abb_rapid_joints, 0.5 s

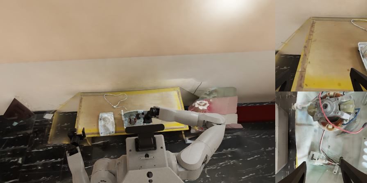R joints -58 -50 89 115 -24 -46 33, 435 -36 150, 7 41 -91, 100 3 9, 51. L joints -35 18 33 -112 22 20 22, 402 528 154, 92 1 -40, 1 -100 -1, 89. Camera -85 38 1514, 51 -3 -86, -9 -100 -2
T_ROB_R: MoveAbsJ [-58.1,-49.8,89.0,114.8,-24.4,-45.7,33.0], vmax, fine, tool0;
T_ROB_R: g_MoveTo 50.9;
T_ROB_L: MoveAbsJ [-34.9,17.8,32.8,-112.0,22.3,20.2,21.7], vmax, fine, tool0;
T_ROB_L: g_MoveTo 89.3;

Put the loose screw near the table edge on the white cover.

T_ROB_R: MoveAbsJ [-71.8,-57.3,98.3,119.3,-9.1,-32.3,52.4], vmax, fine, tool0;
T_ROB_R: g_MoveTo 43.5;
